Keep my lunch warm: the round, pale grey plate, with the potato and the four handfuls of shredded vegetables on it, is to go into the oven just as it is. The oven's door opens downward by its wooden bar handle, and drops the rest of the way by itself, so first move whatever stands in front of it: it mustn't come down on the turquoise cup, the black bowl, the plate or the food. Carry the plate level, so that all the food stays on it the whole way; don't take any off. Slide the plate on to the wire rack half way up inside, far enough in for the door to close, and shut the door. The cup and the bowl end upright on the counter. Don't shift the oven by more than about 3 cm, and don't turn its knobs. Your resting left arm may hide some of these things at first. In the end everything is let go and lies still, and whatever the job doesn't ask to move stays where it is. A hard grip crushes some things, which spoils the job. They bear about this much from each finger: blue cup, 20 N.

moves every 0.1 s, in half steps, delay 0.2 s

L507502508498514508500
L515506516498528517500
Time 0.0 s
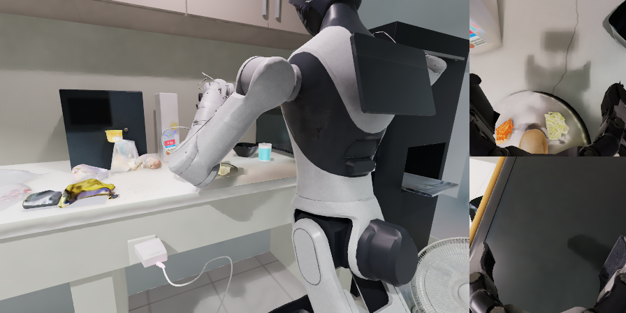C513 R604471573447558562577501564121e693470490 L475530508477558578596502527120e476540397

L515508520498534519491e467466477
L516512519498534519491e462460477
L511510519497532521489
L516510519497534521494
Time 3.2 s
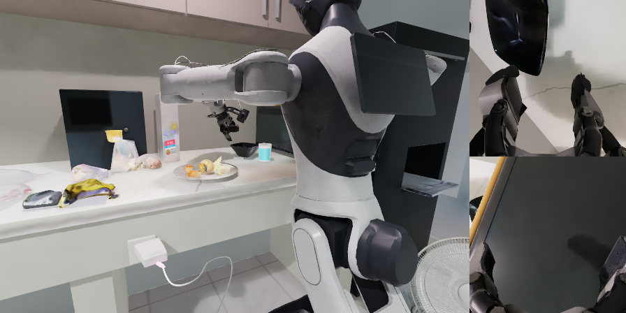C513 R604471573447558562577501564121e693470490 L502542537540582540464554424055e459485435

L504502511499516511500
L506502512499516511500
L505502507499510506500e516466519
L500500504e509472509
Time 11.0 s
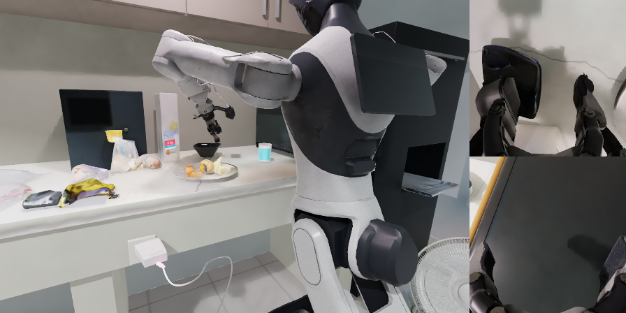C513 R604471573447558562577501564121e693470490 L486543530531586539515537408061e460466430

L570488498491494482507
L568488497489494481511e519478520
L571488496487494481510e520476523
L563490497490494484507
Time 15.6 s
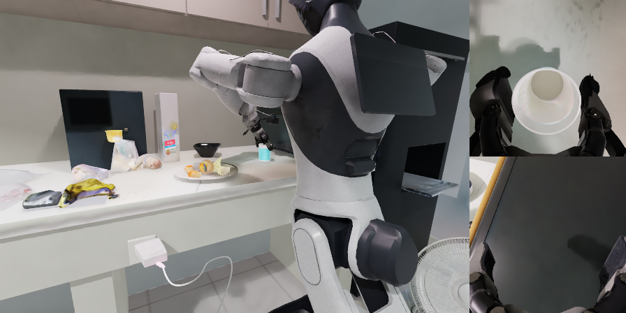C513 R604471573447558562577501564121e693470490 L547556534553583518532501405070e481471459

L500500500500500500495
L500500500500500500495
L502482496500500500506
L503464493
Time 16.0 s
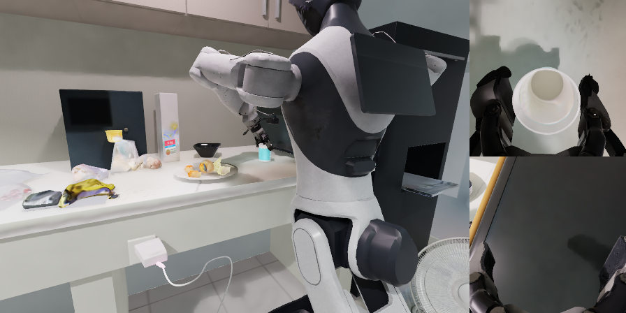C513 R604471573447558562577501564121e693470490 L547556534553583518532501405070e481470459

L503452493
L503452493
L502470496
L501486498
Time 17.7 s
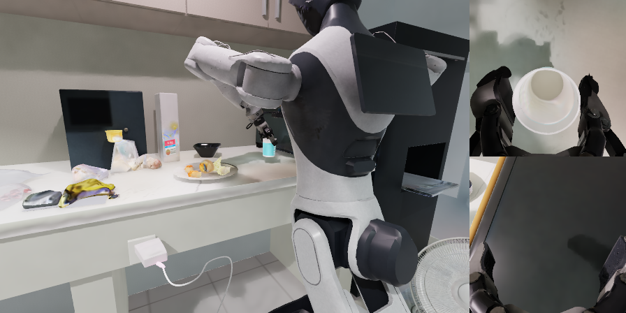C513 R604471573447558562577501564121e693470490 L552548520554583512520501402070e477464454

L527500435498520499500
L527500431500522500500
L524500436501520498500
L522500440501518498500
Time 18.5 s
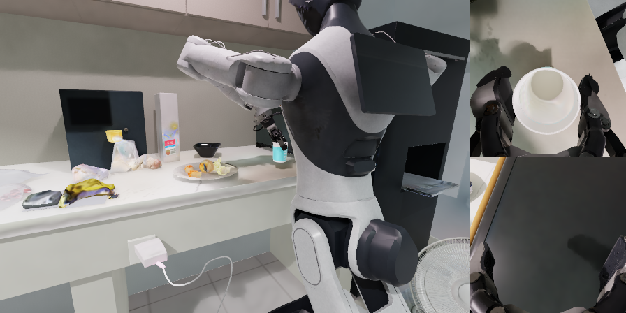C513 R604471573447558562577501564121e693470490 L560549496556583497494500400070e472465449

L505522494
L503524495500502500500
L503520495
L503518495
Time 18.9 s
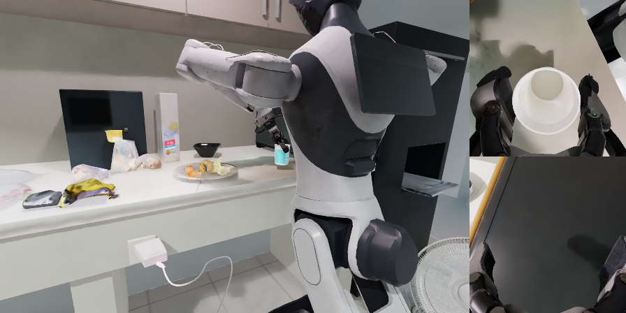C513 R604471573447558562577501564121e693470490 L561552494555583496492501400070e471468449

L504516497
L504510497
L503510499
L500512500
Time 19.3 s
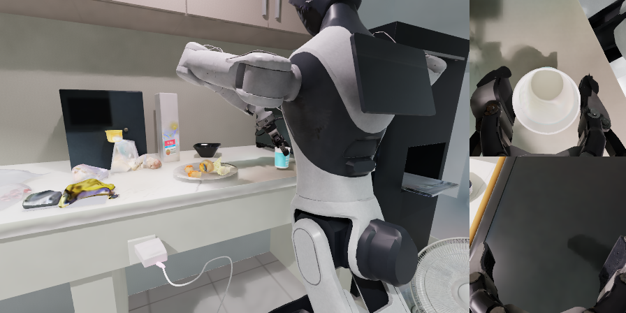C513 R604471573447558562577501564121e693470490 L561554493555583496492501400070e471469450

L501514498
L502508501500502500523
L502504501500502500523
L502502501501500498516
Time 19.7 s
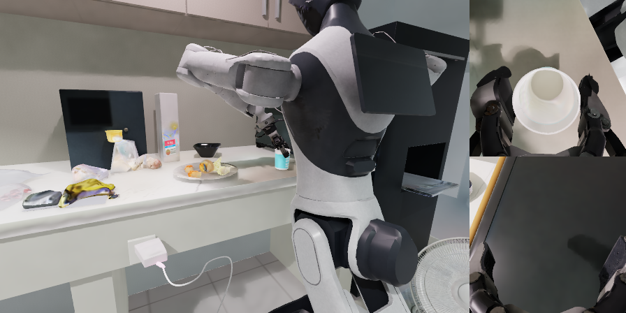C513 R604471573447558562577501564121e693470490 L561556493555583496491501400075e471470450

hold
hold
hold
hold
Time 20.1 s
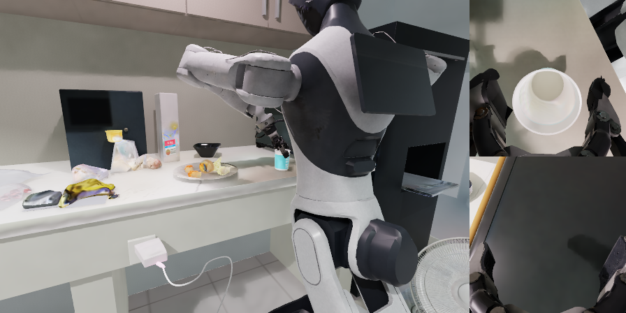C513 R604471573447558562577501564121e693470490 L561556493556583496491501400091e471470450

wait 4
L491454500
L484408501
L482394518511502501500
L484408528517506502500
L488430543526508501495
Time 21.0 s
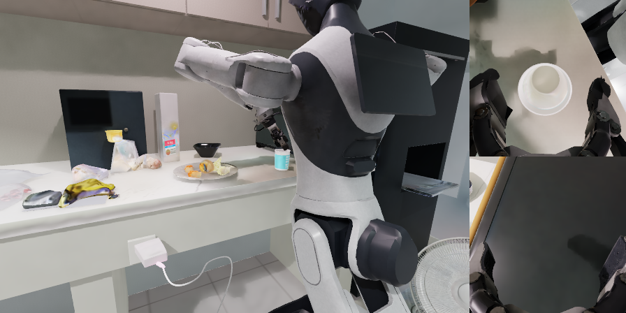C513 R604471573447558562577501564121e693470490 L559543494556583497491503400091e470465446

L490446557537510502495e485506484
L491452560538510500492e484518488
L495454557537510498494
L495454557538510498492
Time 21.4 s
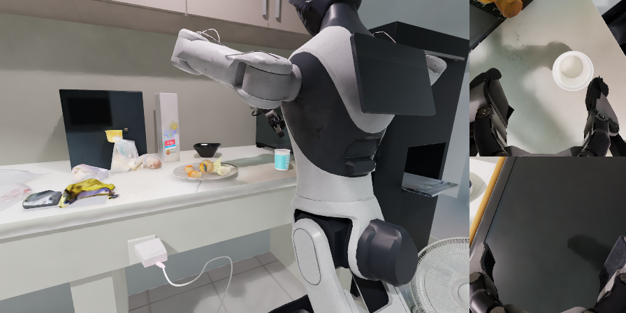C513 R604471573447558562577501564121e693470490 L557531504555583511483525405086e468462443

L493454556538512498494
L493452556536512499492
L492454558536510499494e495502496
L494454559538510500492
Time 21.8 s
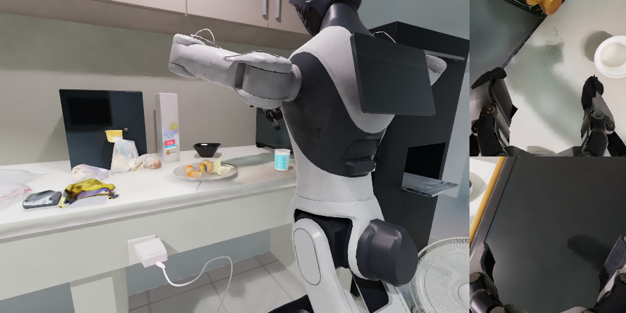C513 R604471573447558562577501564121e693470490 L556522516557577529475550417077e466465441

L490456557538510500494
L492454558537510498492
L490456557536510499494
L490454557536510499492
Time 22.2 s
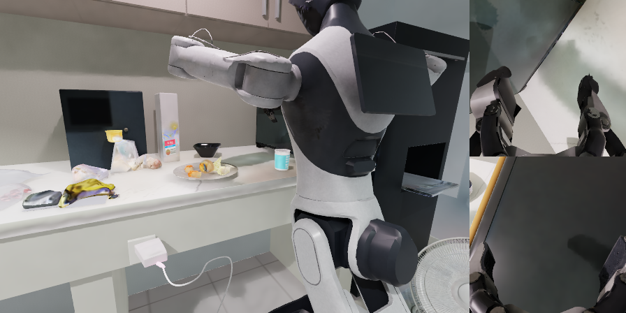C513 R604471573447558562577501564121e693470490 L555513528560567544469570436068e465466441

L492454558538510500494
L492456558538510500492
L493458556536512499494
L492458558536512499492
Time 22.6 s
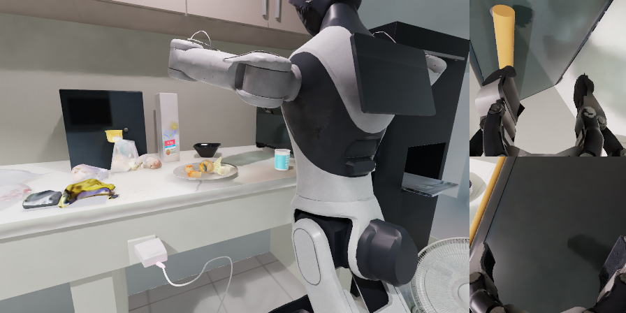C513 R604471573447558562577501564121e693470490 L553503540564553556464585461059e465468442

L492458558536510499494
L494478535520504501500
L497498512
hold
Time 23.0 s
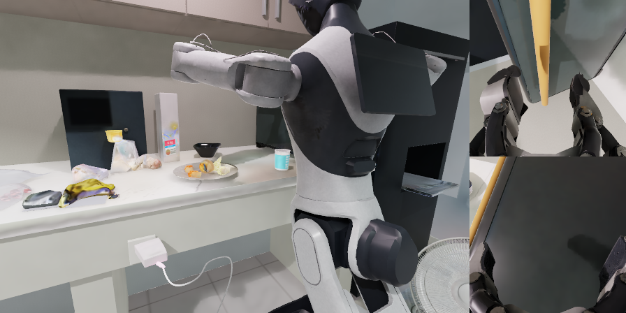C513 R604471573447558562577501564121e693470490 L552495550568539562463591483051e466469444

hold
hold
hold
hold
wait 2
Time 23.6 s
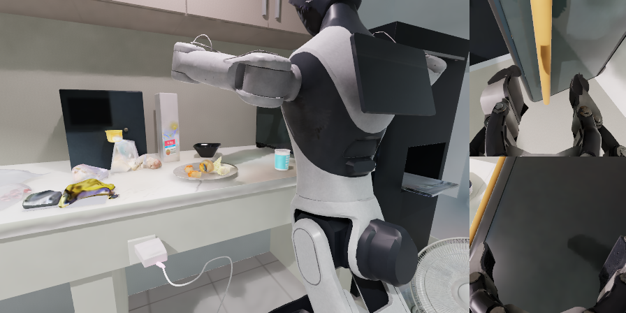C513 R604471573447558562577501564121e693470490 L552496550568540562462591483051e467470445

L517508515502500496495
L534516532503502493495
L544524537503502493493
L542524538503500493495
L544522539502500492493
L541524540502500492495
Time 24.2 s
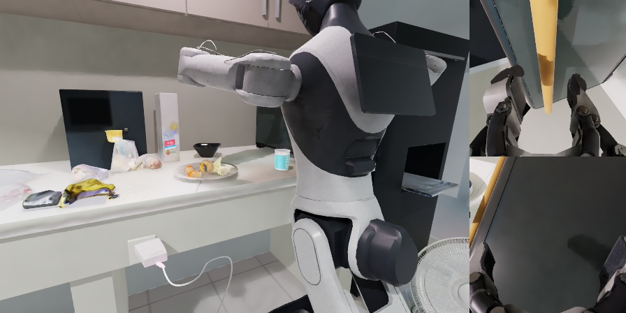C513 R604471573447558562577501564121e693470490 L560499557570534562467593486044e471473451

L524514525502500496488
L507508508500500500488
L499498502500500500488
L500498500500500500488
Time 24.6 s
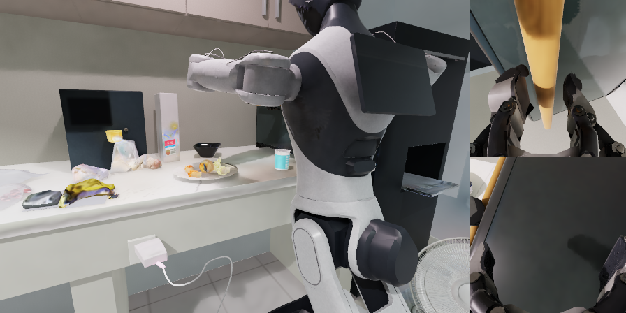C513 R604471573447558562577501564121e693470490 L565502562571532562470594487031e476476456

L500498500501500498489
L500500500500500500493
L500500500500500500494
L498500499500500500494
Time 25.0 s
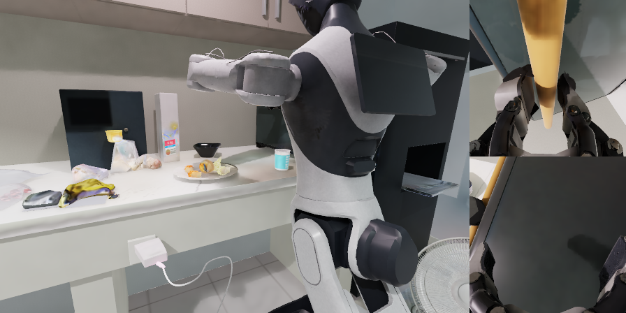C513 R604471573447558562577501564121e693470490 L565502562572532562470594487023e475476456

L498500499500500500504
L480506490503500495500
L462510482504500491500
L451516477505500489500
L449518478505500489500
L445524476504500487500e462540459
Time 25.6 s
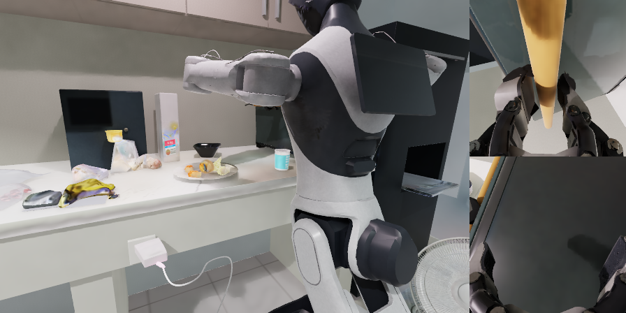C513 R604471573447558562577501564121e693470490 L560503559573526563475596490023e471479452

L441528474504500487500e463544458
L441534474505498485500
L441538474506498487500
L443544475505498489500
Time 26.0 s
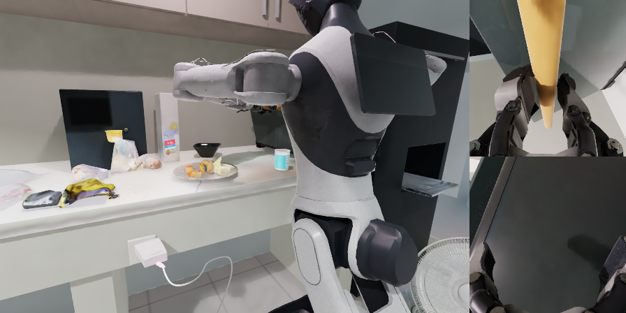C513 R604471573447558562577501564121e693470490 L549507554575516564484599494023e465486444

L445548476503500488500
L447554477503500488514
L449558478503498490500
L452560479502498492500
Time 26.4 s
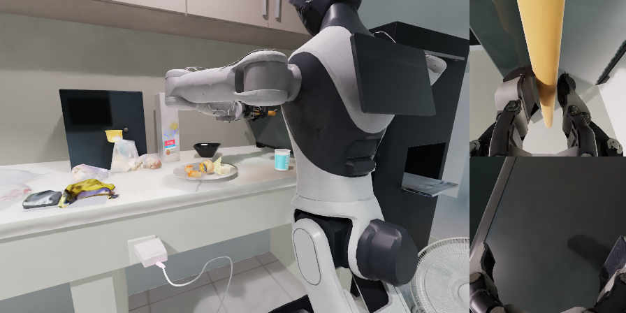C513 R604471573447558562577501564121e693470490 L539514549577506564493600499026e460492437

L454558480502500492493
L456562481499500497493
L457564479497498501495
L459562478497498507500
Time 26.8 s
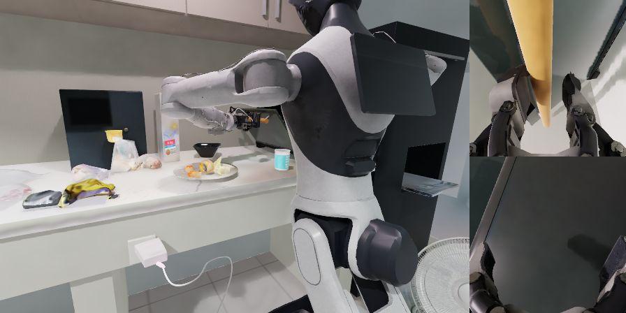C513 R604471573447558562577501564121e693470490 L530525545577501564498600501030e459497433

L458558477494498513500
L458552477491500518500
L457550475490500520500
L455544474492500521500e490498471
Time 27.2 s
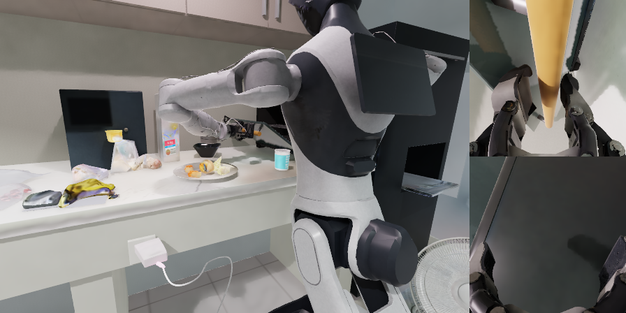C513 R604471573447558562577501564121e693470490 L522538540576511564490599496030e457499429

L456542472493500519500e490498471
L475522483496498509500
L476508480497500505500
L475502474499500506500
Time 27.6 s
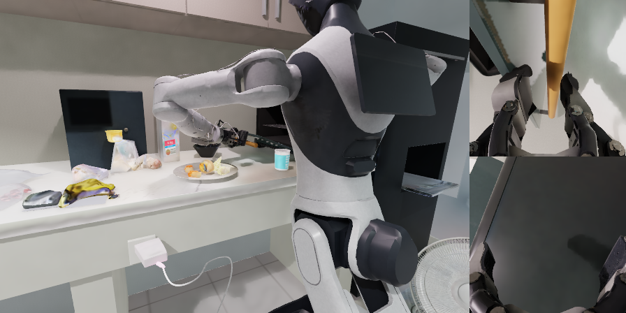C513 R604471573447558562577501564121e693470490 L514547535573524564477597490030e455498424

L467504475499500506500
L477496478
L482490482499500502500
L485488484
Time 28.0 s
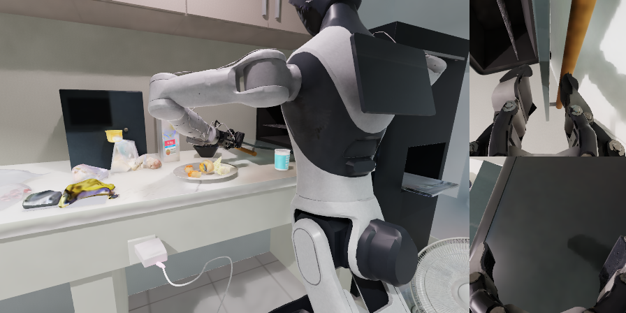C513 R604471573447558562577501564121e693470490 L509547531573527563474596489029e454496420

L488490488
L489492490
L491494491
L493494492499500502500
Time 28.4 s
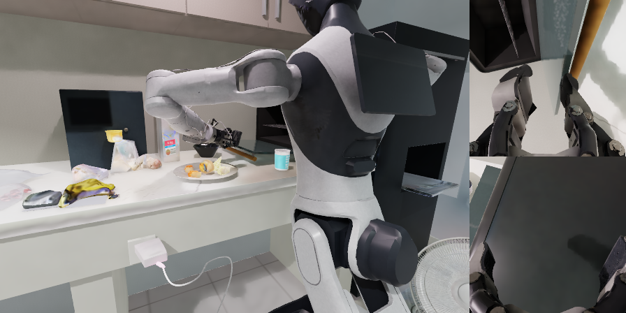C513 R604471573447558562577501564121e693470490 L507546528573527563474596488029e453495416

L493492492
L493492492
L495496496
hold
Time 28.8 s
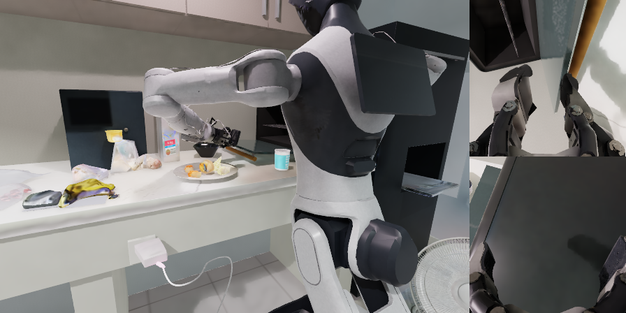C513 R604471573447558562577501564121e693470490 L505545527572528563473596488029e453494415

hold
hold
L490486475499494502500
L478474449496486503500
L472466438497482501500
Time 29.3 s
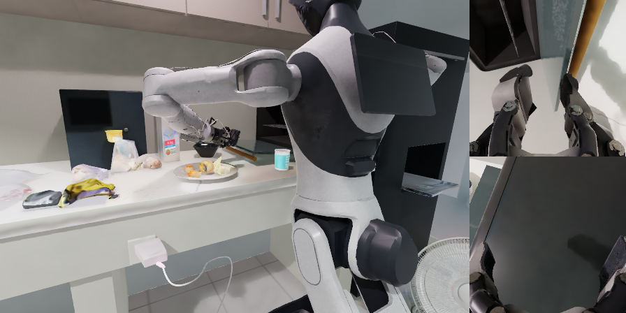C513 R604471573447558562577501564121e693470490 L505544525571529564473595487029e452492410

L476470435497482501500
L476476435496482500500
L476478435496484500500
L476486435496484500500
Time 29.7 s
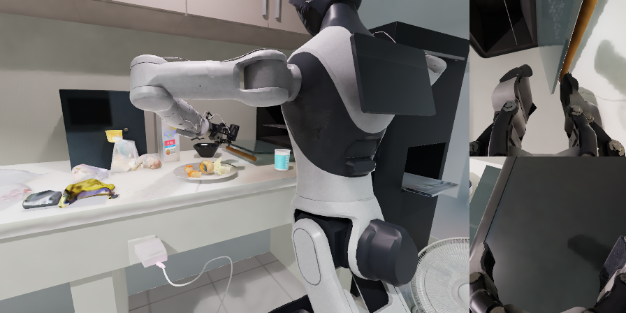C513 R604471573447558562577501564121e693470490 L499539512562532572474595480029e453488394

L474494434497482501500
L473498432497482501500
L474502430496484498500
L474504430496484498500
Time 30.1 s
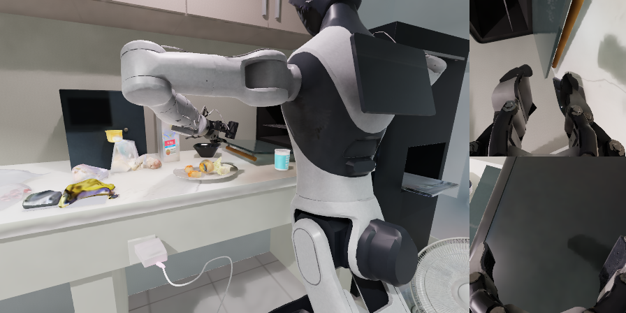C513 R604471573447558562577501564121e693470490 L493536499553534578476594475029e457485376

L474506430496482498500
L474506430496482498500
L474506430496482500500
L474506430496484500500
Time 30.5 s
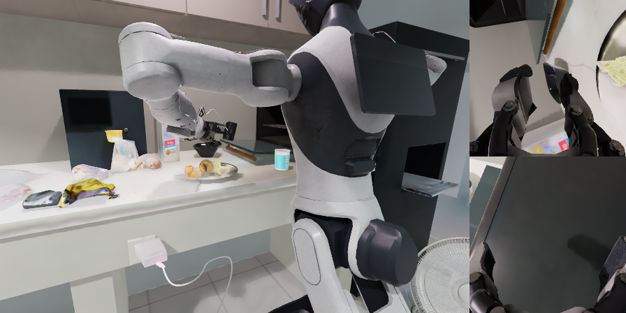C513 R604471573447558562577501564121e693470490 L488537485544535583480594471029e466481361

L476506431498484499500e556460449
L473506432498482499500e557456454
L472508429496482500500
L472506429496482500500
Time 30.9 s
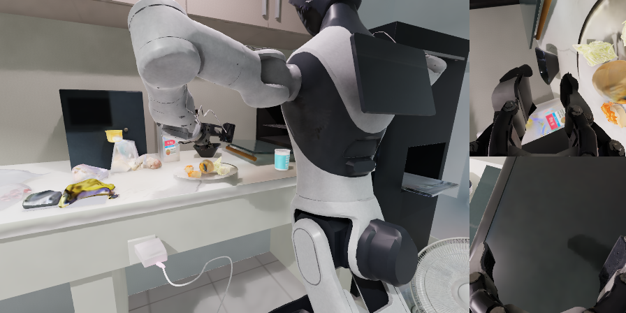C513 R604471573447558562577501564121e693470490 L483538471534537587484593467029e478475349

L472508429496482500500
L474508430496484498500
L474514430496484498500
L474520430496482500500
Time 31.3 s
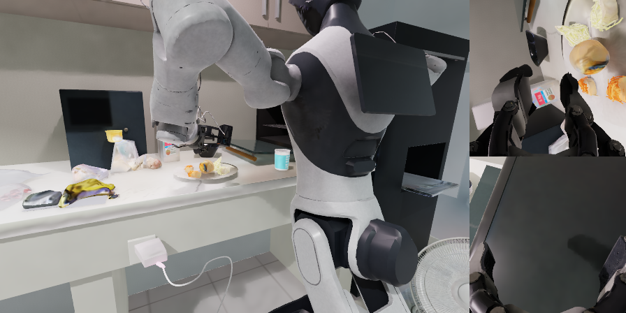C513 R604471573447558562577501564121e693470490 L477539457524538589488592463029e490469342

L475520437496484500500e538466494
L481536447494486499500e514476502
L486552451494488499500
L491552458496490498500
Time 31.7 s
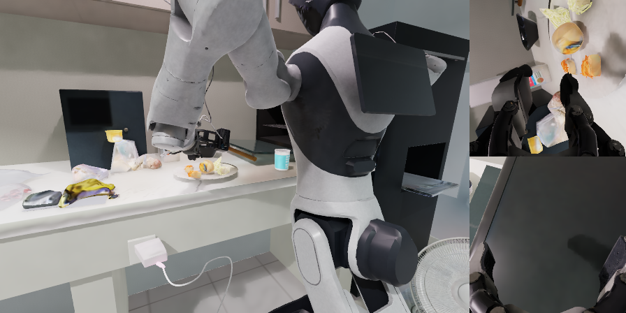C513 R604471573447558562577501564121e693470490 L473543445514541590492591460029e497464340

L494546471496492498500
L497540483498494499500
L497532488
L498526490498498499500
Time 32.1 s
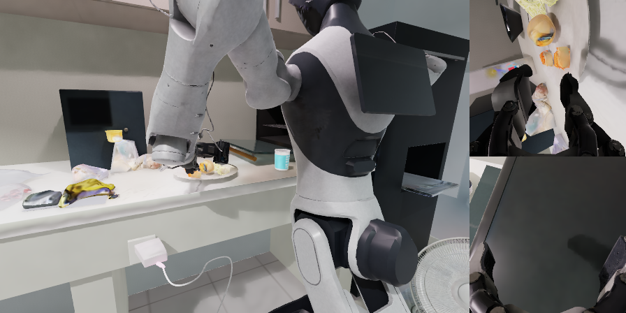C513 R604471573447558562577501564121e693470490 L472553439509543590495590458029e496464340

L497522492e483500507
L499518493e485498508
L500518491497498501500
L499514493
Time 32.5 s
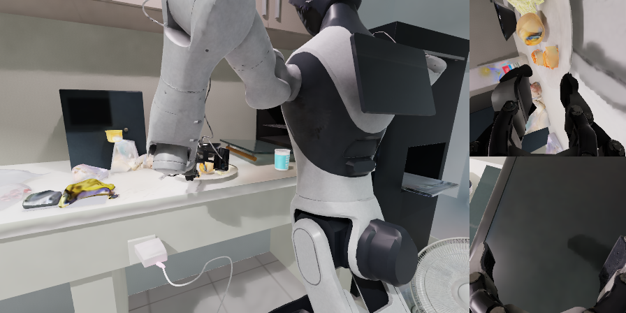C513 R604471573447558562577501564121e693470490 L471557437509543590495590457029e494466341

L500512496
L500512496
L497512496
L498506499
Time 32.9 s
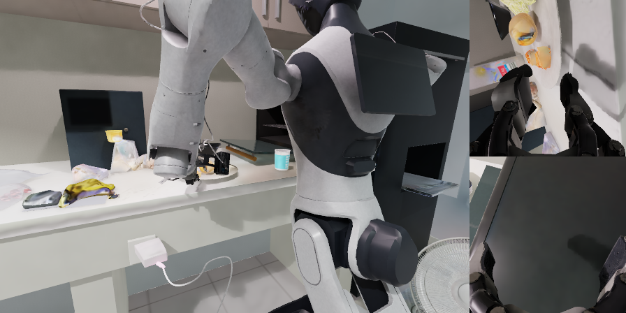C513 R604471573447558562577501564121e693470490 L471559436508544589495590456029e492466341

hold
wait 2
L499520511
L501540521
L506538529
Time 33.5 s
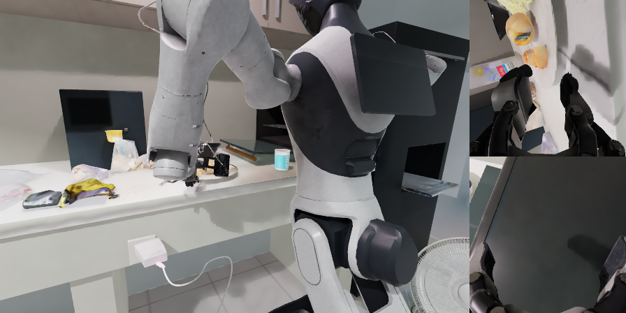C513 R604471573447558562577501564121e693470490 L471562437507544589495590456029e490468342

L506528534
L504514538
L505506540
L504500542
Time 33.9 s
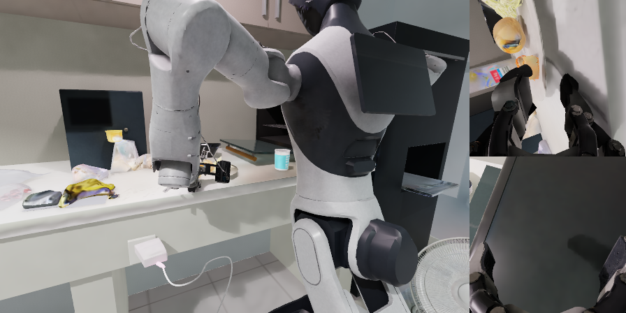C513 R604471573447558562577501564121e693470490 L472567443507544589495590456029e484473345

L503500544
L501498525504498500487e477504516
L502496505507498499487e486500511
L503496495508500497481
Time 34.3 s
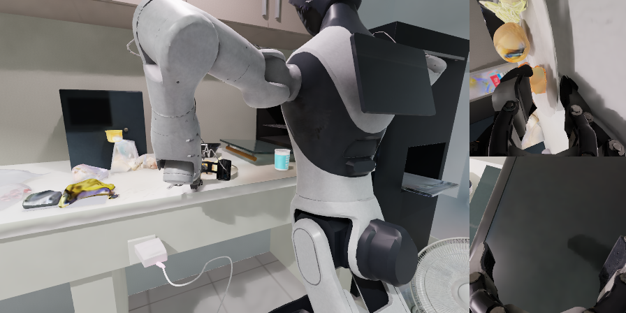C513 R604471573447558562577501564121e693470490 L472567451507543590495590458026e480476347

L501496494510500498488
L499492497519500498494
L500486500525500499500
L500482500528500498500
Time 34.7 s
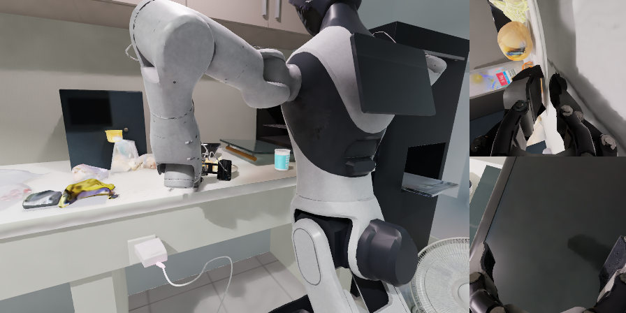C513 R604471573447558562577501564121e693470490 L473566450507534594497594466005e477477349

L500478500528500498500
L497488501516500499495
L499498502506500501494e505514494
L499498502502500501495e509510491
